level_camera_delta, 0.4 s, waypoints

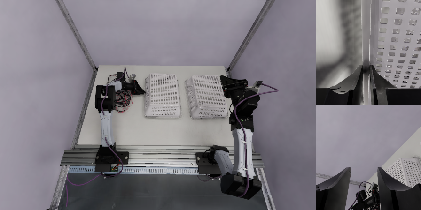R 337 596 492, 0 -1 100, 42 91 1, 40. L -108 939 657, 88 43 21, 43 -90 4, 10. Camera 972, 0 87 50, 100 0 0

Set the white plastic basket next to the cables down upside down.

R539524453487532480501 L490513501504502504513
